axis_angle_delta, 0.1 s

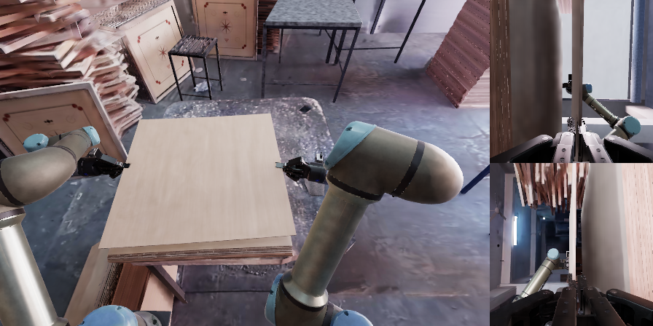R 563 -156 131, 19 98 1, 0 1 -100, 5. L 551 444 136, 3 -100 -2, 1 -1 100, 5. Camera -60 -54 895, 64 3 -77, 3 -100 -2

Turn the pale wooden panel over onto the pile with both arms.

right position: -0.1 0.1 -0.1; rotation: -0.73 -0.56 -0.39 0.9; gripper: 0.0
left position: 0.4 0.0 -0.9; rotation: -0.93 -0.09 -0.37 1.0; gripper: 0.0
